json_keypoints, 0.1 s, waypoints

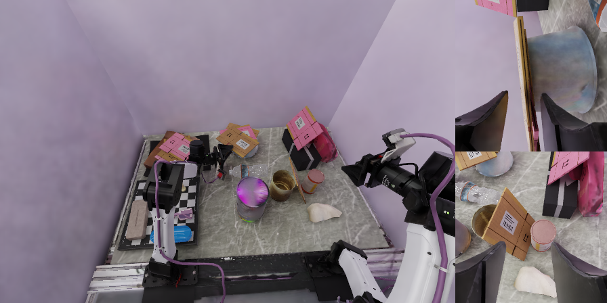R 220 -313 347, 90 26 -34, 28 -96 0, 48. L 496 53 114, 22 -96 -17, -4 16 -99, 35. Camera -82 72 826, 63 -1 -78, -5 -100 -3
{"right": {"points": [111.9, -344.2, 388.0, 210.8, -280.4, 346.8, 229.6, -345.4, 347.0]}, "left": {"points": [470.0, 168.0, 133.6, 495.3, 57.0, 86.7, 497.3, 48.2, 140.6]}}

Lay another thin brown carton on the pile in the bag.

{"right": {"points": [112.2, -344.0, 387.8, 210.8, -279.5, 346.8, 230.0, -345.2, 346.6]}, "left": {"points": [473.2, 149.7, 133.5, 501.3, 40.1, 85.2, 503.9, 30.7, 138.1]}}
